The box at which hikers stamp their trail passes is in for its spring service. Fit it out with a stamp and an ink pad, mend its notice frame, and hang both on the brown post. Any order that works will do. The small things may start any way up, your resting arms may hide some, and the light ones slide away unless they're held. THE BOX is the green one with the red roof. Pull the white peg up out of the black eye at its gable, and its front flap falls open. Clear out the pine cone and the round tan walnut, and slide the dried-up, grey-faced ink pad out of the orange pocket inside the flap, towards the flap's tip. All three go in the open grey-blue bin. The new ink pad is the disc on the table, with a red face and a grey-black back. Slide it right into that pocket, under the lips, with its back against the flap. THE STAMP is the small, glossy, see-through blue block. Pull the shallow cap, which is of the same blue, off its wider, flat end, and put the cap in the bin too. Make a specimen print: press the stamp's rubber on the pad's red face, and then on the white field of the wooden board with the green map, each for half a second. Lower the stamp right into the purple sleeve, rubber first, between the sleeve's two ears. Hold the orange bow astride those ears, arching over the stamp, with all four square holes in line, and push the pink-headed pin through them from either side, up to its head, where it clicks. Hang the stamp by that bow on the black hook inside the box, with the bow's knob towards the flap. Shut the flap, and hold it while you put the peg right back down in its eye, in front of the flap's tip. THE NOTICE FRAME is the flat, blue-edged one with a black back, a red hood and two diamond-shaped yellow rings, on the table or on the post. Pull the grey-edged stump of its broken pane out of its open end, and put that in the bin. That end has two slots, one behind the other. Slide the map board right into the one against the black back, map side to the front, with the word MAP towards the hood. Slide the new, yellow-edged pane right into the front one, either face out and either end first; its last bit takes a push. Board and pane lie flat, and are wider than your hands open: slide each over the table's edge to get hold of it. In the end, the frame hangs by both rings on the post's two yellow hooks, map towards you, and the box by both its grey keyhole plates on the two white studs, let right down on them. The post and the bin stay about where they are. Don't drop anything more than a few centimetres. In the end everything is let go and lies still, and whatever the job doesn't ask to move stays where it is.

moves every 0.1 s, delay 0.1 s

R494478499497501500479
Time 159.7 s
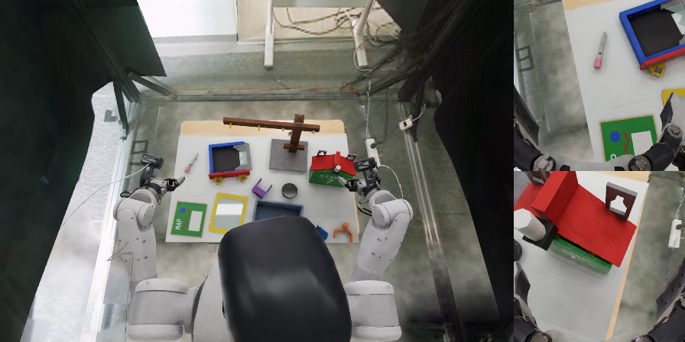C567 R590762360479557579597500526126e577761246 L416759360520559578597499476126e416747238

R488455498495503499479
R478455500494501497467e525492527
R471473499490499497477e562479517
R476489498490506496479
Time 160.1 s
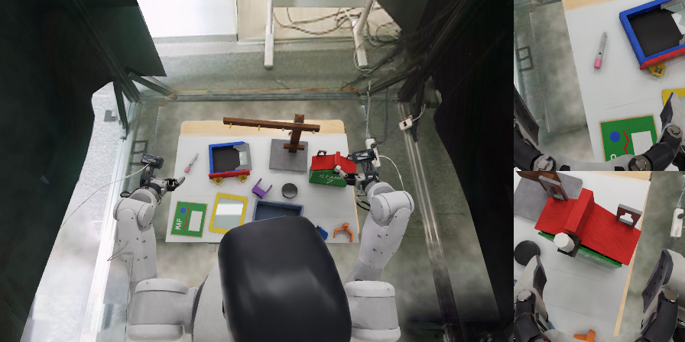C567 R583750359481566573597503522093e584759253 L416759360520559578597499476126e416747238

R485496497493513495489
R483498497495515498486e551467512
R488499498495516497491e559452520
R489509499495513496474
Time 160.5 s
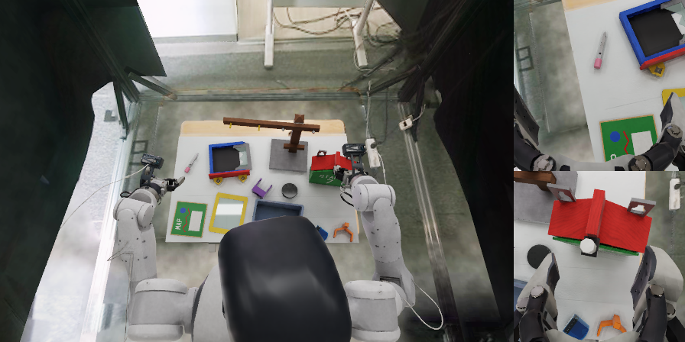C567 R577747358498574568600503500072e605748257 L416759360520559578597499476126e416747238

R489516500495509497478
R490517500495507499487e513479517
R497512504498503498489
R500510506499500499491
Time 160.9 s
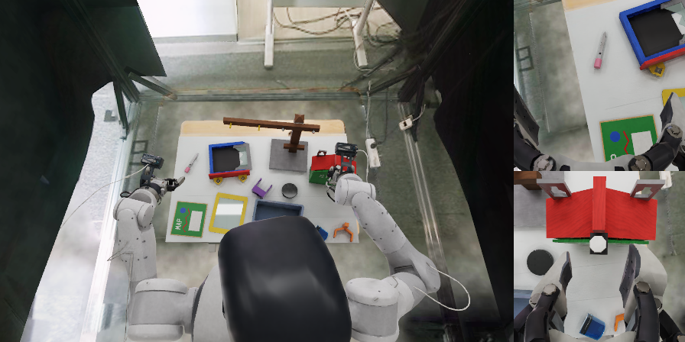C567 R573752359509577563599500487047e615737264 L416759360520559578597499476126e416747238

R501509506500500500495
R500508505
R499508503e502496502
R499508503e503495503
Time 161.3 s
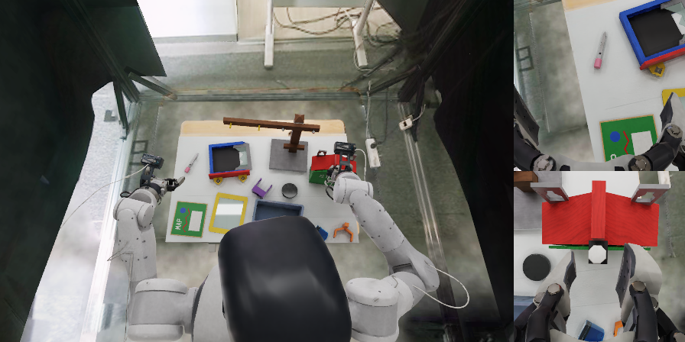C567 R573756361509577563599500487041e615737265 L416759360520559578597499476126e416747238

R502506504
R501505504
R500503502499500500460
R499501501499500500460
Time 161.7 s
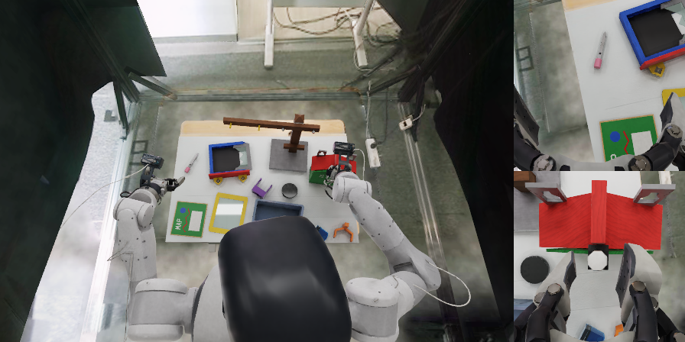C567 R573758363509577563599499486034e616736265 L416759360520559578597499476126e416747238

R499500500500500500474
R499501500500500500484
R500501500500500500484
R500500500500500500484
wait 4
R500491500
R500481500
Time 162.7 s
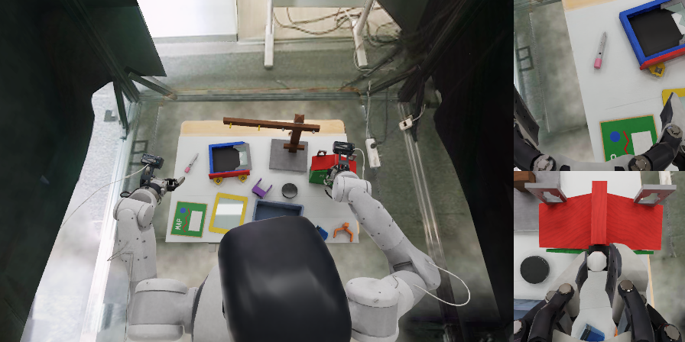C567 R573758363509578562599499486017e615736266 L416759360520559578597499476126e416747238

R500474501
R500474501
R500484501
R500494501
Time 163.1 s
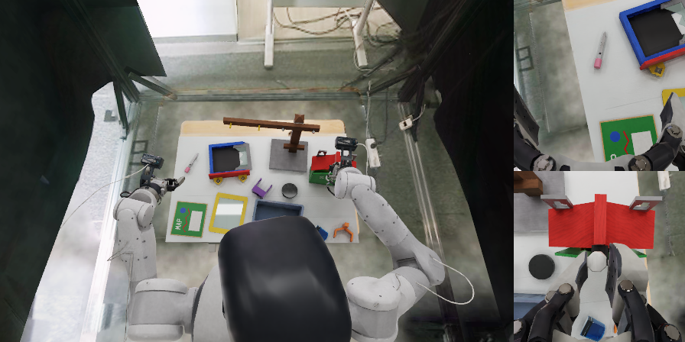C567 R573749363509578562599499486017e617732269 L416759360520559578597499476126e416747238

hold
hold
hold
hold
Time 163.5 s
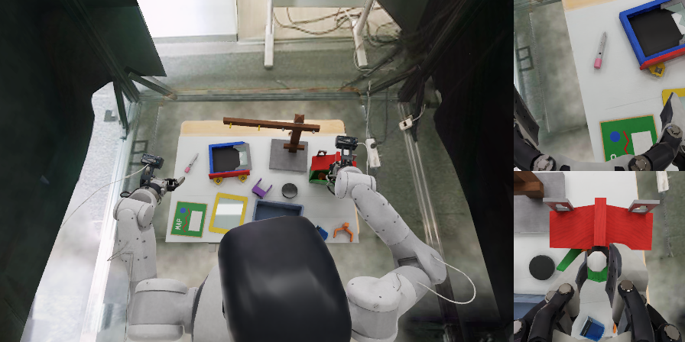C567 R573748363509578562599499486017e618731270 L416759360520559578597499476126e416747238

hold
hold
hold
hold
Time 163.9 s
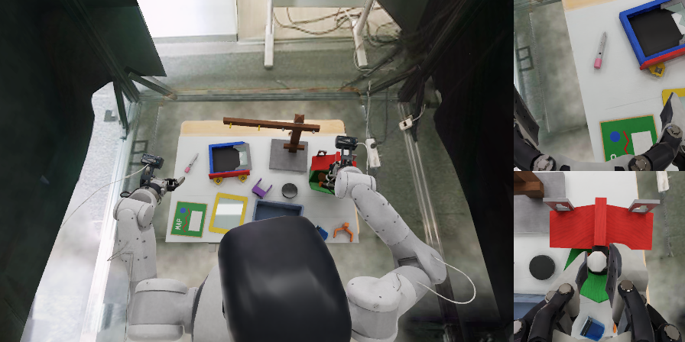C567 R573748363509578562599499486017e618731270 L416759360520559578597499476126e416747238

hold
hold
hold
hold
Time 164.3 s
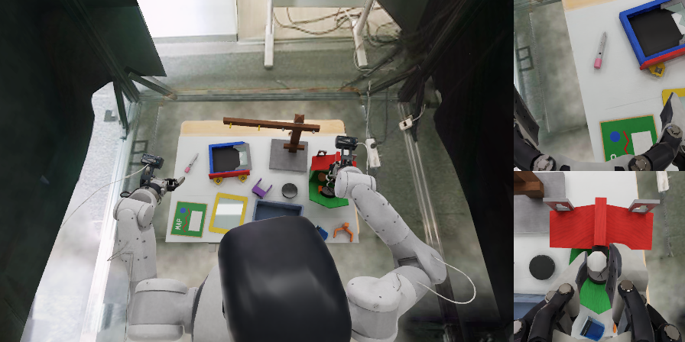C567 R573748363509578562599499486017e618731270 L416759360520559578597499476126e416747238

hold
hold
hold
hold
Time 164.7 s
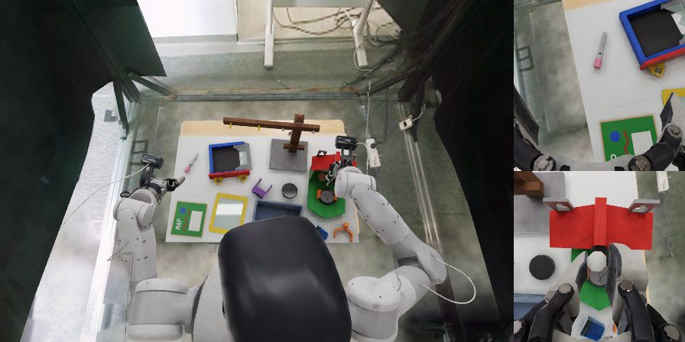C567 R573748363509578562599499486017e618731270 L416759360520559578597499476126e416747238

hold
hold
hold
R500507500
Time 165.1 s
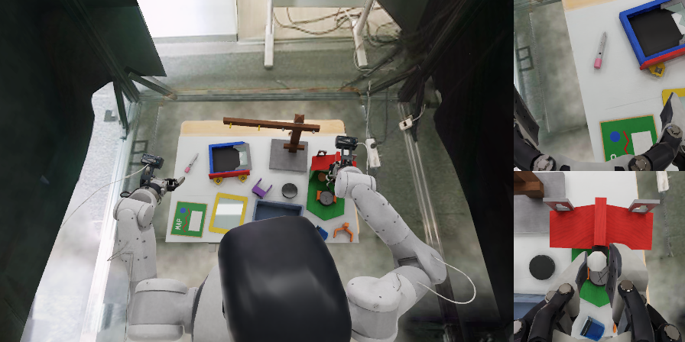C567 R573748363509578562599499486017e618731270 L416759360520559578597499476126e416747238

R500514500
R500513500
R500511500
R500510501e503498498
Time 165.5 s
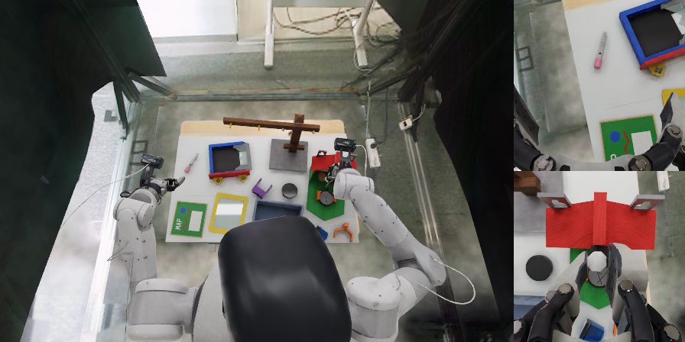C567 R573752363509578562599499486017e617732269 L416759360520559578597499476126e416747238

R500510500e503497498
R501508500
R501508501
R500509500
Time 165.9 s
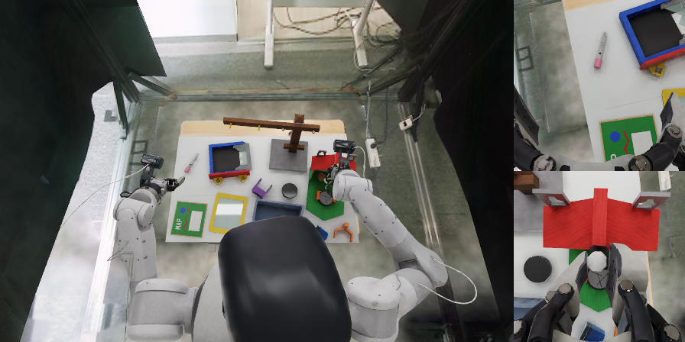C567 R573755363509578563599499487017e618731267 L416759360520559578597499476126e416747238

R500509500
R500507500
R500504500499501501528
R500501501500501501528
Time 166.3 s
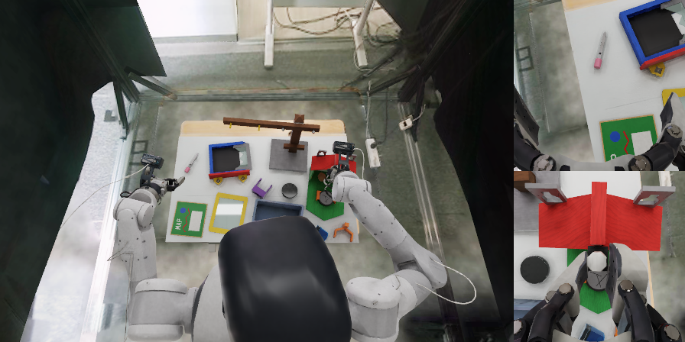C567 R573758363509578562599499486019e618732267 L416759360520559578597499476126e416747238

R499500501500500500522
R499500501500500500505
hold
hold
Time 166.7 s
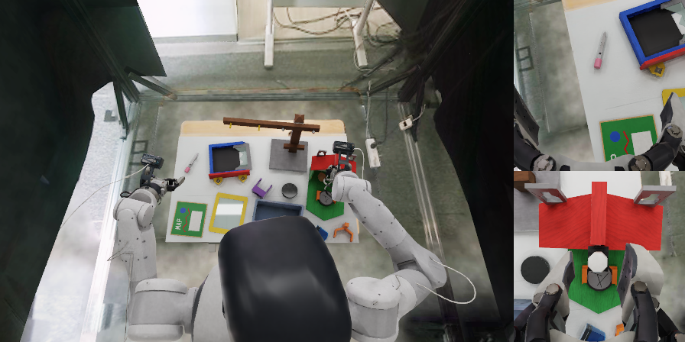C567 R573758363509578562599499486043e618732266 L416759360520559578597499476126e416747238

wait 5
R500497485501500500500
R499493471
R499491466502499499500
R498508474506499499488
R498525481509499499488
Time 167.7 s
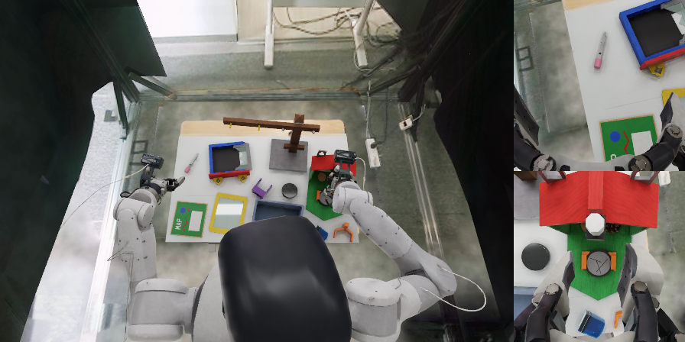C567 R573756354510575565599500485041e621731259 L416759360520559578597499476126e416747238

R498537479507500499492e491524454
R499538486508500499486e481531453
R497541491508500500488
R500542494508501499493
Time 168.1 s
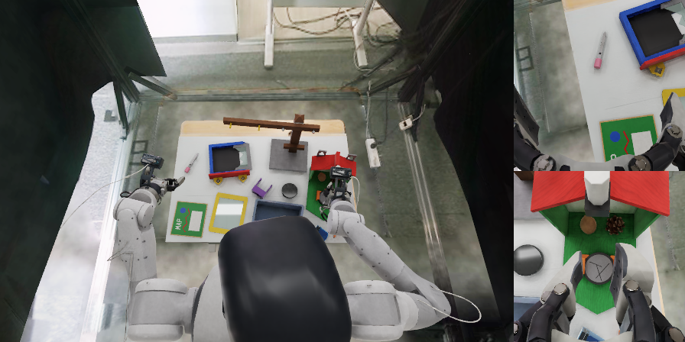C567 R571768349511564576599499486024e617739243 L416759360520559578597499476126e416747238

R499539502508501499488e469526468
R498538510507500499489e463528476
R500534513506501500494
R502522508504502500500
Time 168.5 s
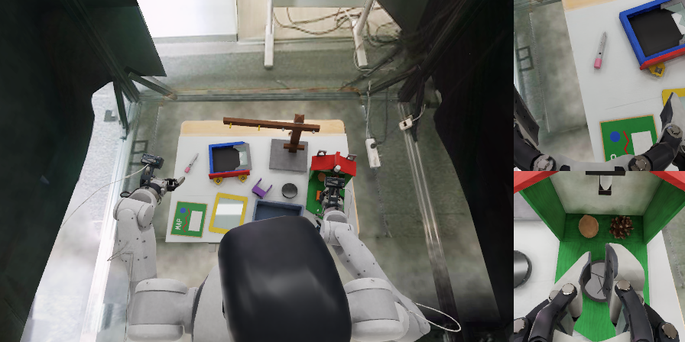C567 R570781351511554583599499487010e606748233 L416759360520559578597499476126e416747238

R500517507503501500490
R499514510504500499490
R500514510503500499500e484509499
R499511508503500500500e485508498
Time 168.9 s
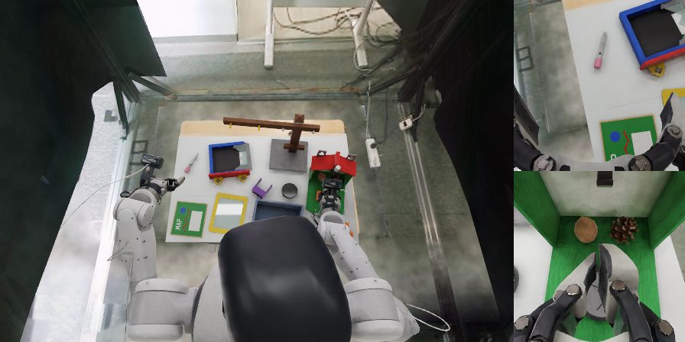C567 R570789356513548587599499486000e600752232 L416759360520559578597499476126e416747238

R501508506503501500500
R502507505
R500506505502500500500
R500505505
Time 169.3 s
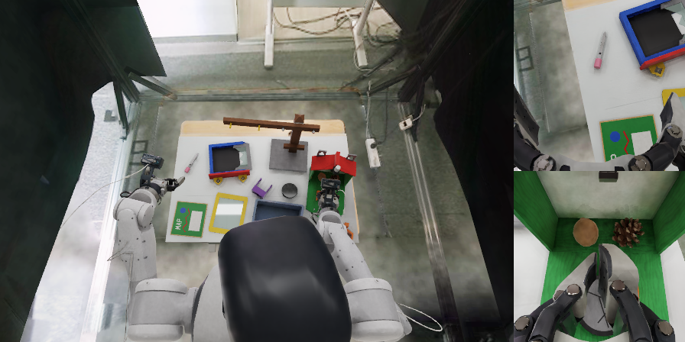C567 R571793358514545588599499485000e596754232 L416759360520559578597499476126e416747238

R499506504502500500500
R500505505
R499504503
hold
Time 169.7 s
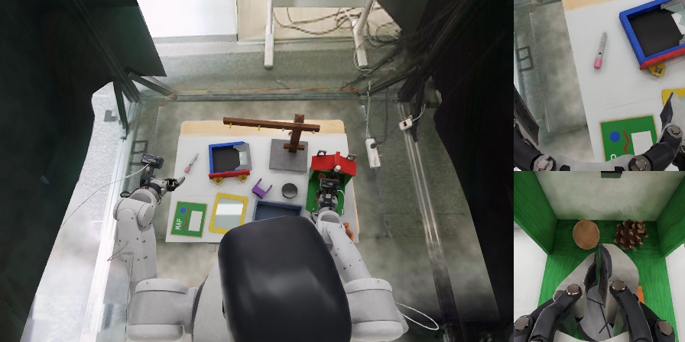C567 R570795359514543589599499485000e594755233 L416759360520559578597499476126e416747238

hold
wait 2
R501505508
R502510517
R503512515
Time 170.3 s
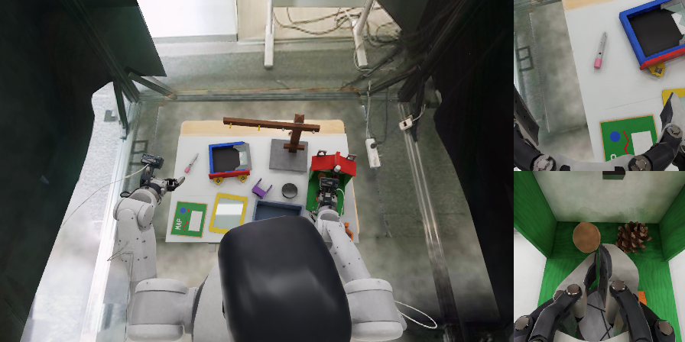C567 R570797362513543589599499486000e593756235 L416759360520559578597499476126e416747238

R502512510
R500508504
R500503501
R499501491
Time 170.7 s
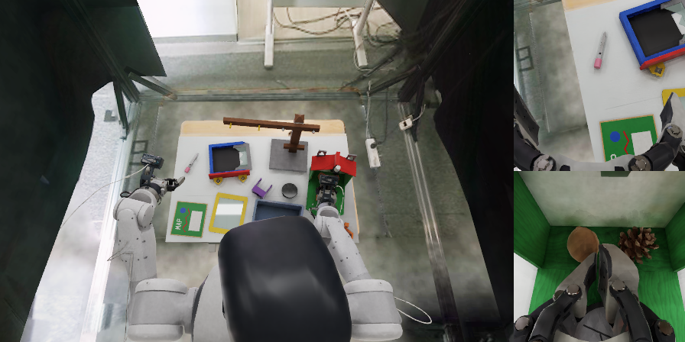C567 R571800366514543589599499485000e591757238 L416759360520559578597499476126e416747238

R498501482
R498502477
R499503477
R499504477
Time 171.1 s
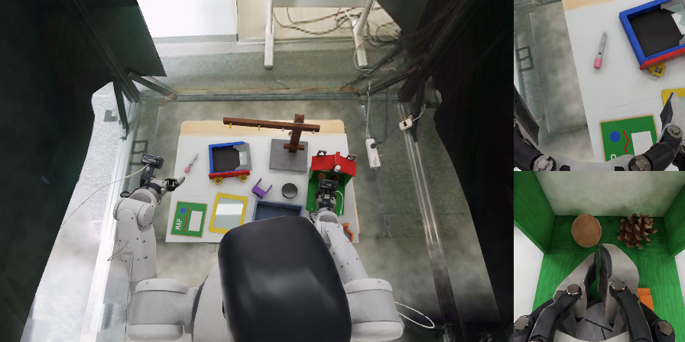C567 R570799360514542590599500485000e592756233 L416759360520559578597499476126e416747238

R499504476
R499505476
R498505476
R499506484e498497487
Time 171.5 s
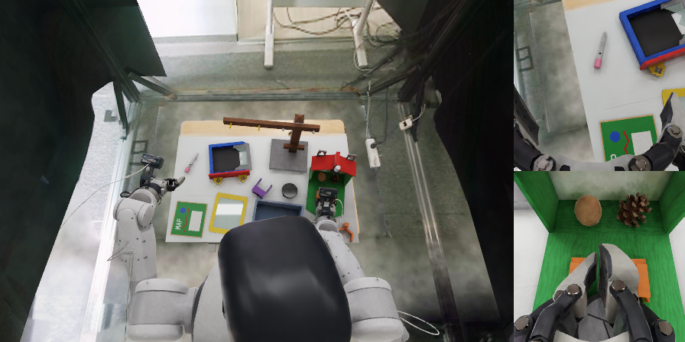C567 R569799352514541590599500485000e593754227 L416759360520559578597499476126e416747238

R500506492e497499493
R501495492493501501514
R501485489488500501512
R501485489486499502526
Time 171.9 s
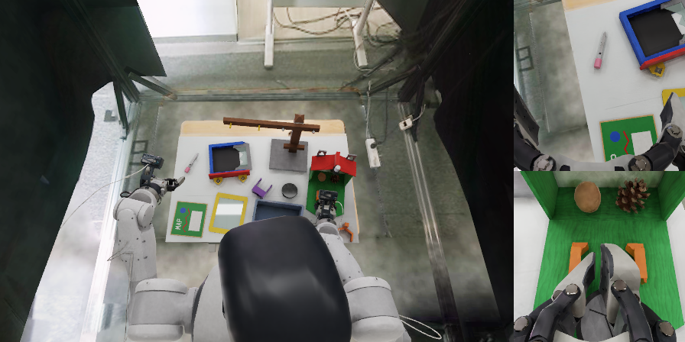C567 R568798348514548587599499485007e594753225 L416759360520559578597499476126e416747238

R501491490485500502518
R501496490484500502527
R501497491484499502519e504501512
R501497490484500501527e500503513
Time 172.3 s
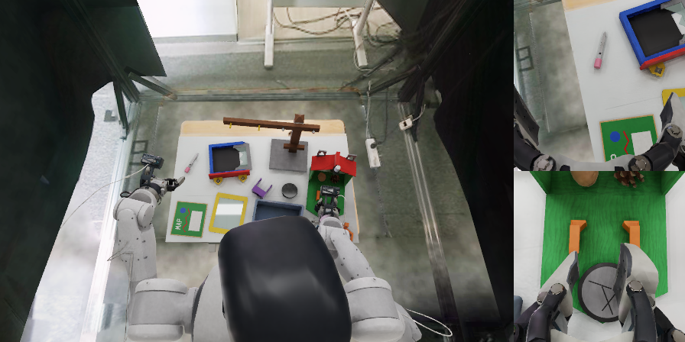C567 R568796343511566574599500485035e601751228 L416759360520559578597499476126e416747238

R502497491484501502519
R501496497491500501511
R502496498493500501519
R500500493490500501518e498503511
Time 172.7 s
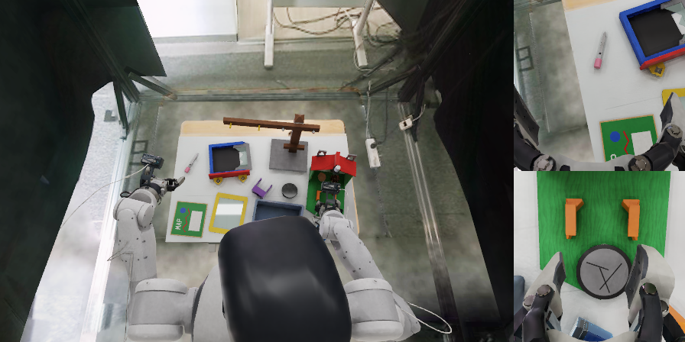C567 R568796339509582557599499485065e601751234 L416759360520559578597499476126e416747238

R502498495490500501511e498503512
R501498495490500502519
R502499495490500501517
R502499495491500500510
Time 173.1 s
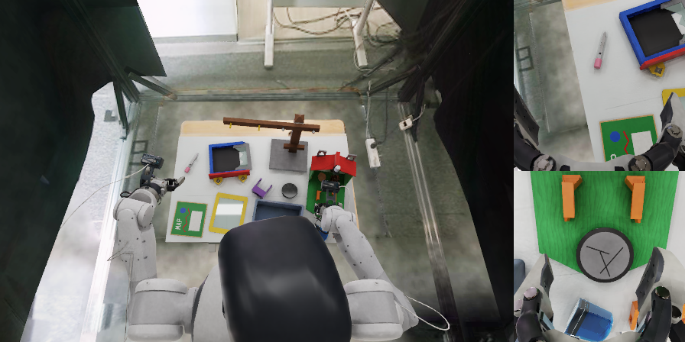C567 R568797336506589544599500486085e601752239 L416759360520559578597499476126e416747238

R502499496493500500500
R502499499497500500500
Re506496504
Re506496503
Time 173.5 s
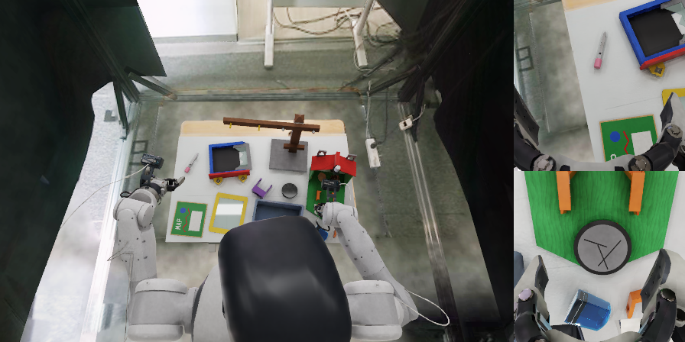C567 R568796334505593536599500486095e602752243 L416759360520559578597499476126e416747238

hold
hold
hold
R502507500500500500492
R502513499500500500492
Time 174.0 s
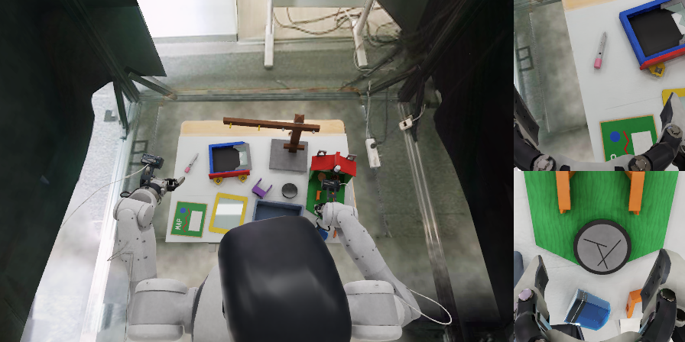C567 R568796334506593535599499486095e604751244 L416759360520559578597499476126e416747238

R502514497499500500495
R501511498
R501507499
R500507498e505497501
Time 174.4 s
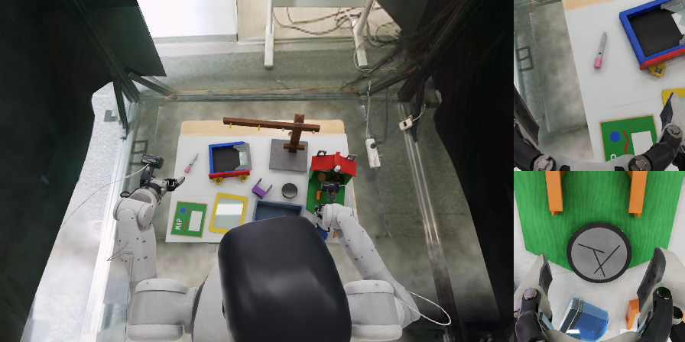C567 R569801334506593536599499486088e603751242 L416759360520559578597499476126e416747238

R500507499e505496501
R501507499
R500507500
R500506499
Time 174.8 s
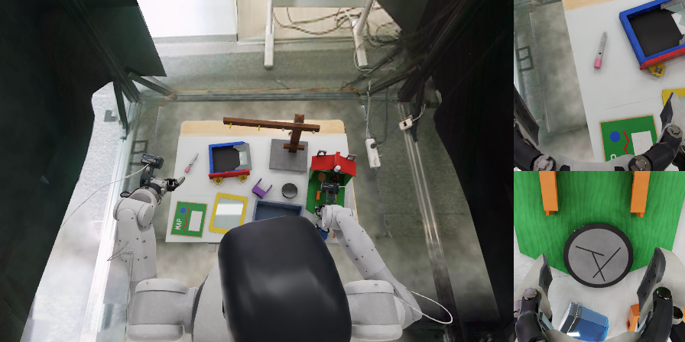C567 R569803334506593536599499486088e604750242 L416759360520559578597499476126e416747238

R499504498499500500460
R499502499500500500460
R499500499500500501460
R499500499500500501460
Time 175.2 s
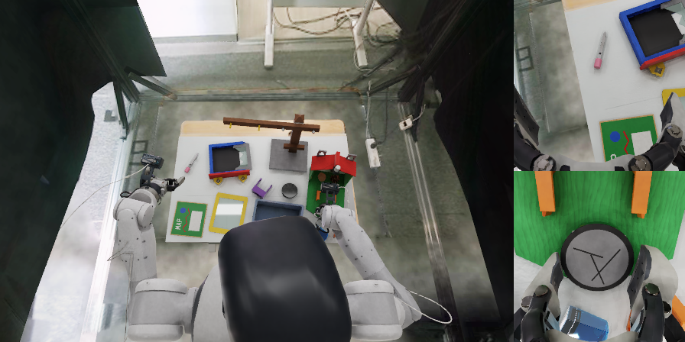C567 R569805334506593536599499486067e604751242 L416759360520559578597499476126e416747238

R500500499500500500460
R499500500500500500460
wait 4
R495480494500499500490
R489460489501497500490
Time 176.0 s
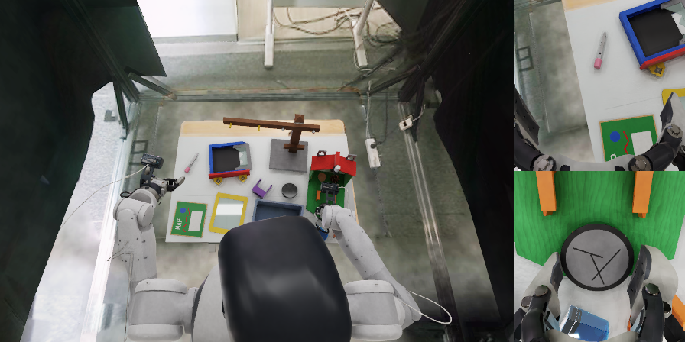C567 R569804333506594535599499486067e604750242 L416759360520559578597499476126e416747238

R476455494504491501490
R465461497505487501490
R462475498505487501490
R463485498505487501490
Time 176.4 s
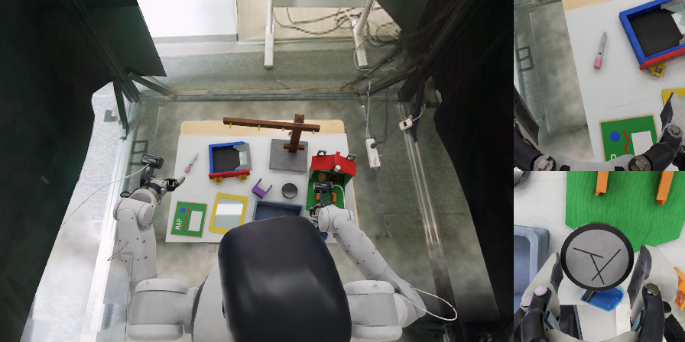C567 R559789331500592539600500498067e607749245 L416759360520559578597499476126e416747238

R466491497504488501490e499499510
R466493497504489501490e499499511
R465494497505488501490
R466495497504488501490
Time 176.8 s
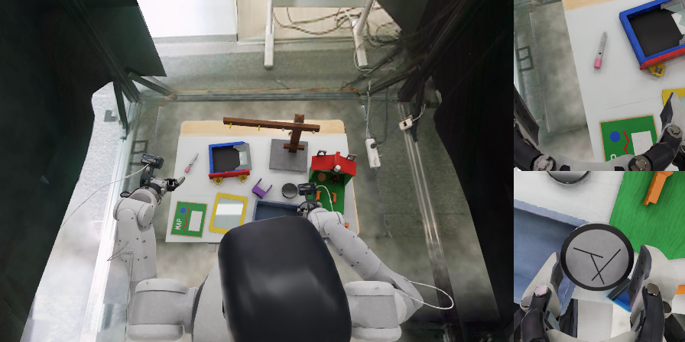C567 R547786330494590543599501513067e606749249 L416759360520559578597499476126e416747238

R466496497504489501490
R464496497504488501490
R466497496503489501490e495501513
R467500498504489501490e496500514
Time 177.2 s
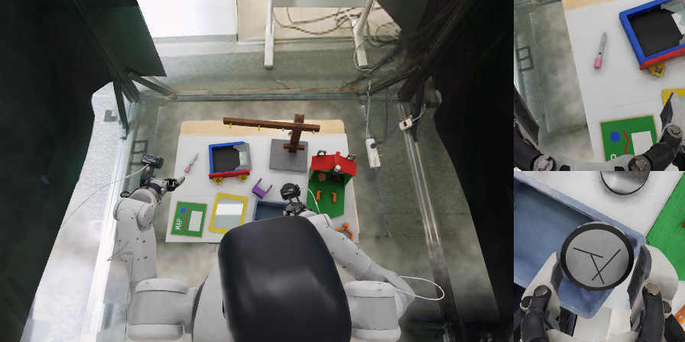C567 R532784329485587547595501530067e602751252 L416759360520559578597499476126e416747238

R466503498505488501490
R468505496503489501490
R476516497502492501490
R484524499502495500490
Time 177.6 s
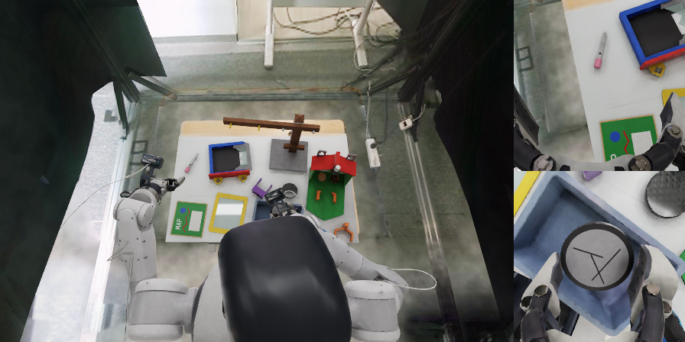C567 R518785328475584549589500546067e598753256 L416759360520559578597499476126e416747238

R490527496500496500490
R493516497e501500500
R498514498
R500514501
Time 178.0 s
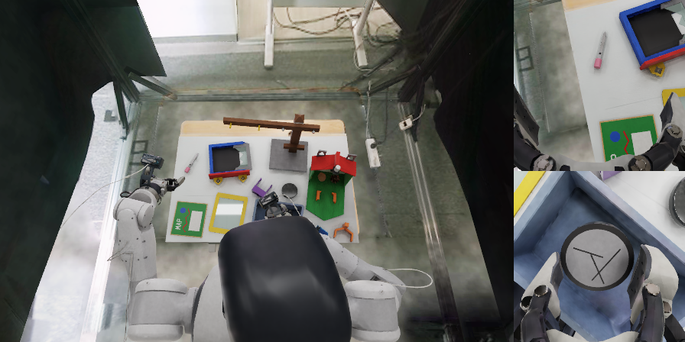C567 R513793328472583548587500550067e597754255 L416759360520559578597499476126e416747238

R502515499
R501512498
R500509498
R500508499
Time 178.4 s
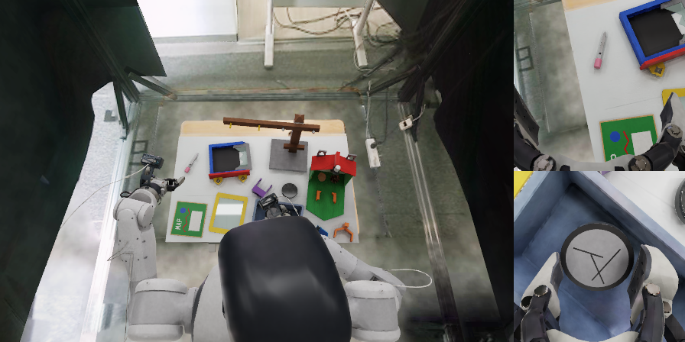C567 R514798328473583549587499550067e597754254 L416759360520559578597499476126e416747238

R500508499
R500508499
R499508498
R499505498500499500514
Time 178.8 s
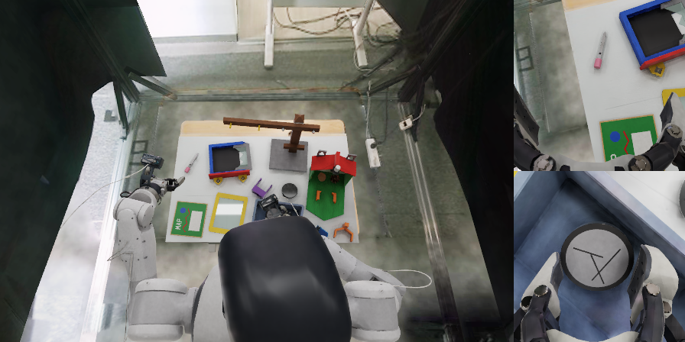C567 R514801328473583549587499550067e597754253 L416759360520559578597499476126e416747238

R499502499500499500513
R500500500500500500511
hold
hold
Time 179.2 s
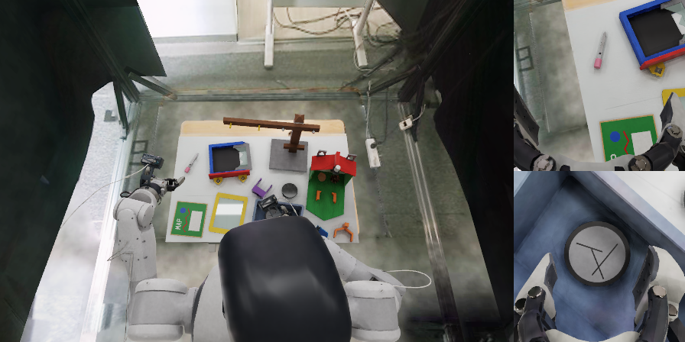C567 R514802328472583549586499550078e597754253 L416759360520559578597499476126e416747238

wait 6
R500479500
R501457500
R510449511506503500494
R521456517509507499494
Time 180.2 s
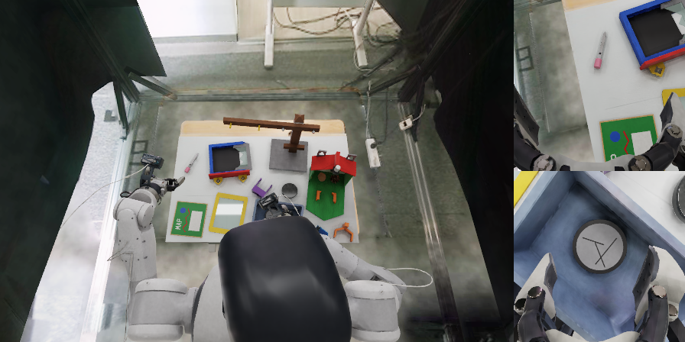C567 R515792327473583549587499549078e598753255 L416759360520559578597499476126e416747238

R528475518510509498492
R530489520511509498495
R525498513507507498500
R526500513507507498500
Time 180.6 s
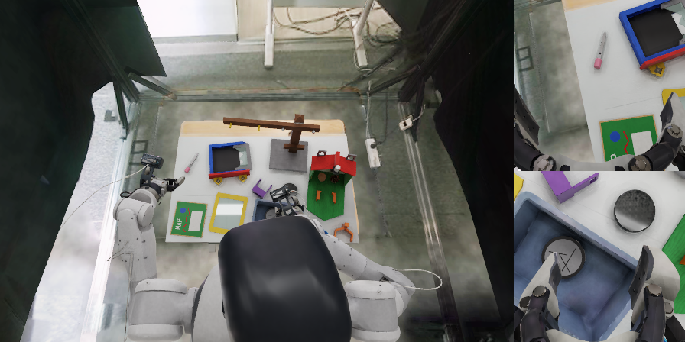C567 R525783334483576562592490538070e603750254 L416759360520559578597499476126e416747238

R530500518510509498500
R526502514508508497500
R526504513507507497495e500502484
R530503517509508498495e498504480
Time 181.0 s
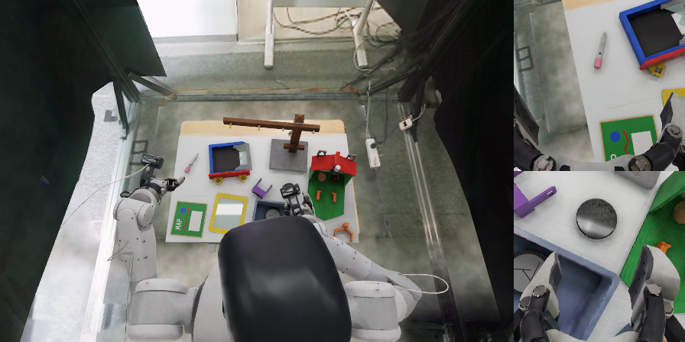C567 R536783340493568573595483526069e606749251 L416759360520559578597499476126e416747238

R526505513506508498500
R526505513507508498500
R528504517509509498500
R526506513507508498500e491507483
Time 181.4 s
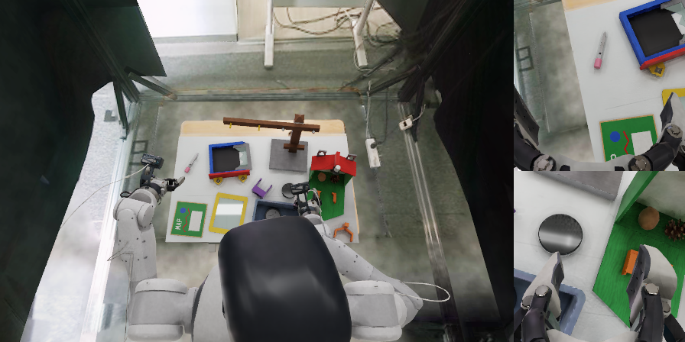C567 R545783346502560580597479514065e605750245 L416759360520559578597499476126e416747238

R526508513507508498494e486510480
R528511513507509498494
R528512513507508498500
R519513510505506498492e484508487
